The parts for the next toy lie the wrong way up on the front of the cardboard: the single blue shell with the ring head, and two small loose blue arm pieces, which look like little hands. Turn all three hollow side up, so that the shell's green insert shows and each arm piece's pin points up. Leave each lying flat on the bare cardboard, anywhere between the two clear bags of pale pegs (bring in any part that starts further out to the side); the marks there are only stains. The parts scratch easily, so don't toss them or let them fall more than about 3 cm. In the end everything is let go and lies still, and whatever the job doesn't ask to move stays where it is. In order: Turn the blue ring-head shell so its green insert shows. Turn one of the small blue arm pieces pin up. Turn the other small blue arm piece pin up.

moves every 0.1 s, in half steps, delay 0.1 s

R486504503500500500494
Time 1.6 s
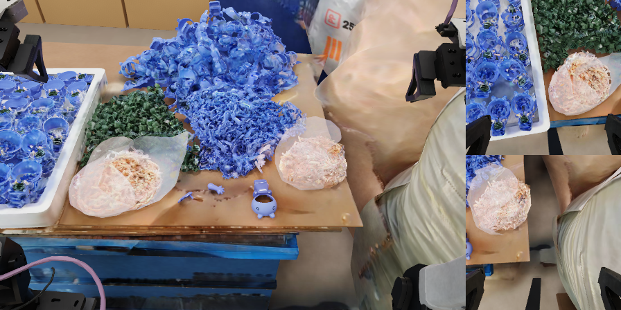C544 R586570357502589546600500496090 L412572368505589545600498491090

R474508504500500500494
R435522514498498500489
R409530520498500500492
R380540527494500499489
R370548530490502499493
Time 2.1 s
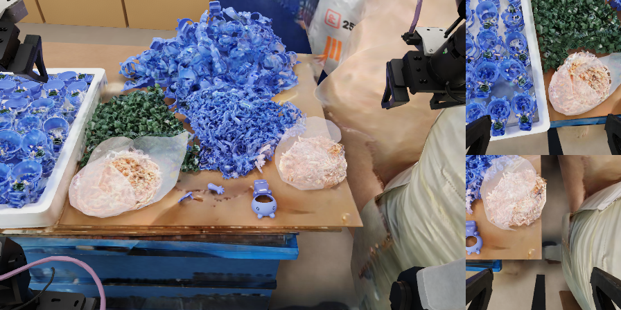C544 R573575358498591542600501503075 L412572368505589545600498491090

R369562536486504497490
R369578538482506498493
R375590538480506496493
R379594537482504498500
R387604534484502497500
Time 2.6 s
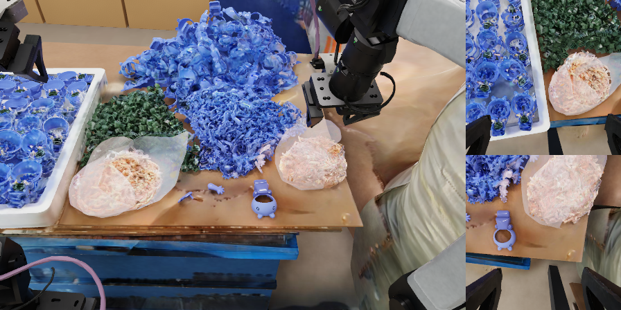C544 R543590363498596527599499511062 L412572368505589545600498491090

R391610534486500499500
R406622531490500501500
R422634527492500503500
R446628519
R459614518
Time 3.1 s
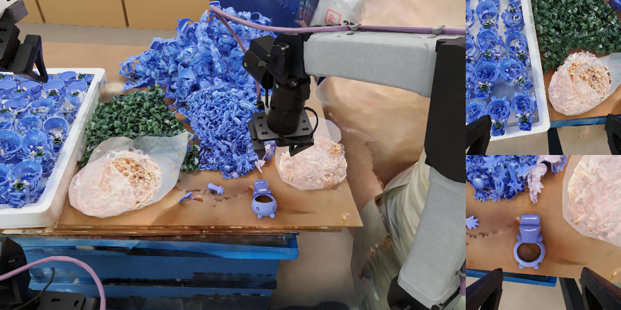C544 R525616366501599515599497515061 L412572368505589545600498491090

R471580517505502506500
R477554516505502508500
R483528512505502506500
R488516505
R492510501
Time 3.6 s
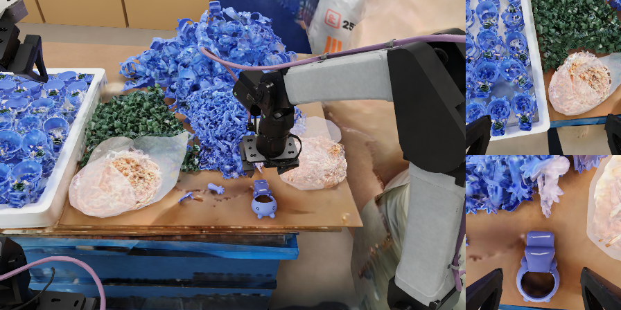C544 R522629368499599516599499514061 L412572368505589545600498491090

R496510496
R497510492
R497512492
R497512492
R497512492
R499512490
R499512490
R499510492
R499508494
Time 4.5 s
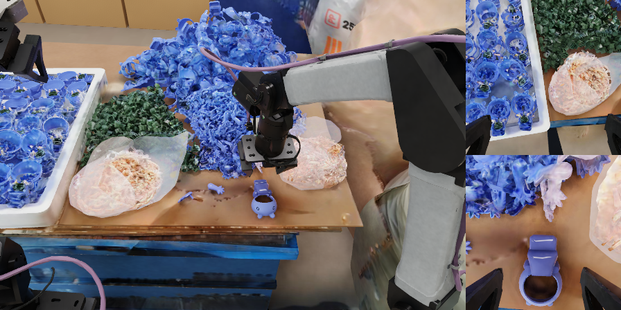C544 R521629369498598517599500513061 L412572368505589545600498491090

R499508494
R497508494
R499508494
R499508494
R499508494
R499508494
R499506494
R499506494
R499508494
R497514494
R497522494
R497542494496508498500
R497558494494514499500
R498562496494512499500
R498556498498508500500
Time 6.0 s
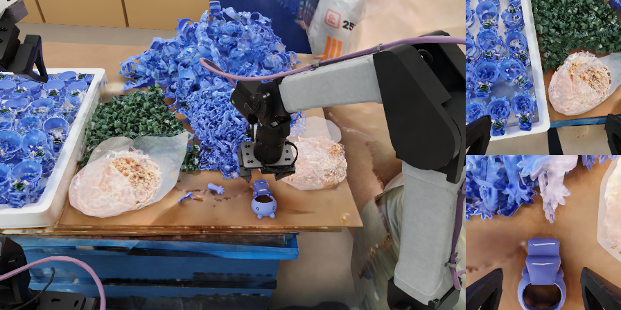C544 R521635368499599515599499510061 L412572368505589545600498491090

R498538502
R496526502
R494514505
R496510502
R500504502
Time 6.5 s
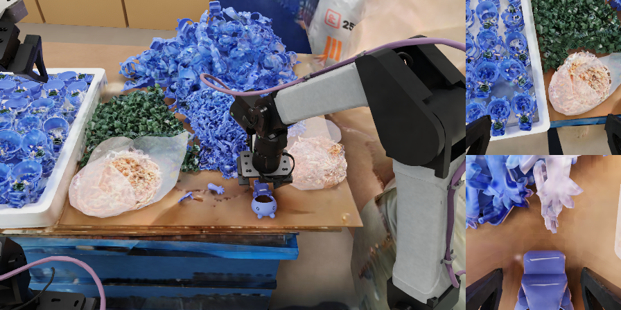C544 R521641369499599516600500508061 L412572368505589545600498491090

R502500502500502500500
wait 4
R502500500500502498494
R502500500500500498494
R502500500500500498488
R502500500500500498488
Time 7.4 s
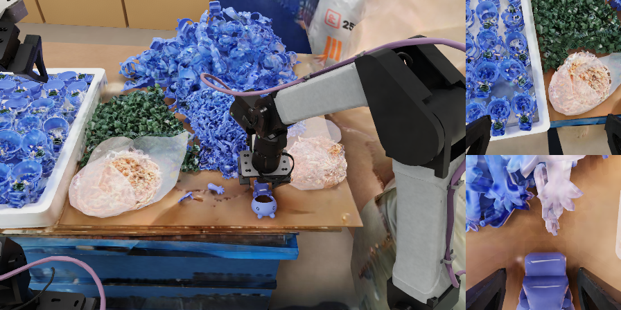C544 R521641369499599516600500507054 L412572368505589545600498491090

R502500500500500498488
R502500500500500498488
R502500500500500498488
R502500500500500498488
R502500500500500498488
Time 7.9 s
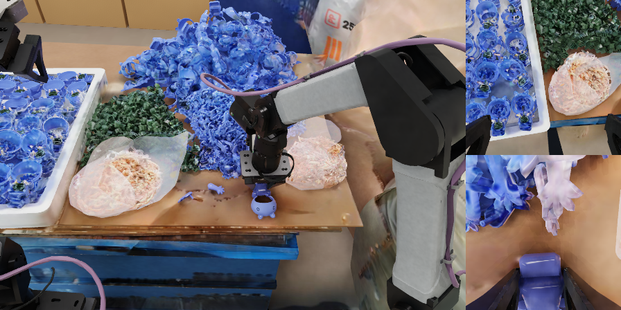C544 R521641369499599516600500507033 L412572368505589545600498491090

R502500500500500498488
R502500500500500498494
R502500500500500498494
R502488500500500498494 L514504499
R502474500500500498504 L526510496
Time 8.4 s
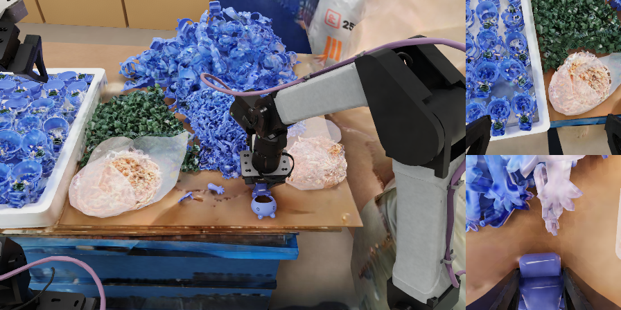C544 R521641369499599516600500507033 L412572368505589545600498491090

R500440502501500512500 L561522490497502486500
R496410504502502526500 L589526486496502474500
R490392503503502558500 L609526482492504453500
R487386507503504582500 L621526483488506433500
R480398502503502598500 L623524485484508417495
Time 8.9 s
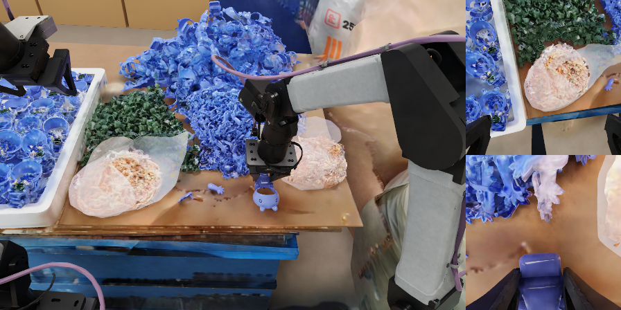C544 R522631369488598515599512503033 L425578366518591538598486489090

R470416497502498606500 L631520484482512409495
R455418496506494612500 L637512483483514403495
R450406501511494616500 L639504485483516401500
R450388507515496619500 L641498485485516399500
R451376511519496621500 L640490489487516399500
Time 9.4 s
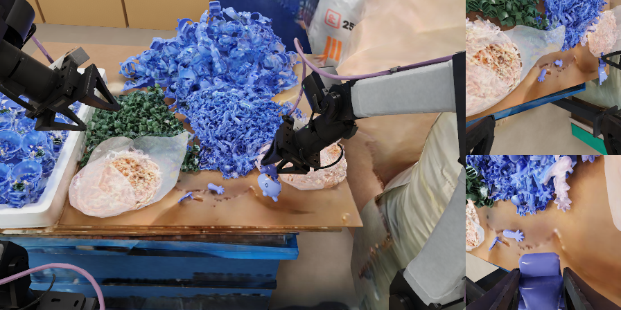C544 R523622368439577516577563492033 L446588362562575523578438493084

R457370510521496621500 L636486490487516397500
R461364510523496618500 L632476494489516397500
R467354509526494604500 L636468496493516398500
R473348511529492594500 L641458499495516400500
R480364504525492572500 L661458499500514414500
